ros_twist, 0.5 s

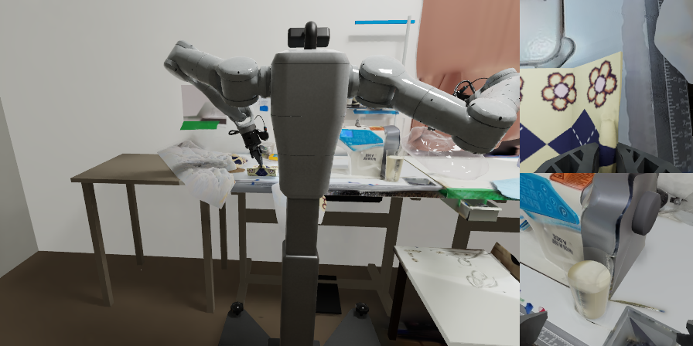R 253 -519 253, 71 37 -59, 47 -88 1, 79. L 346 163 64, -2 -35 -94, -100 6 0, 8. Camera -946 65 439, 95 8 -30, 8 -100 0

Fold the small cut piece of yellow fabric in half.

right_twist: {linear: {x: 0.000, y: 0.000, z: 0.000}, angular: {x: 0.00, y: 0.00, z: 0.00}}
right_gripper: {position: 0.079}
left_twist: {linear: {x: 0.007, y: 0.000, z: 0.004}, angular: {x: 0.00, y: 0.00, z: 0.00}}
left_gripper: {position: 0.000}
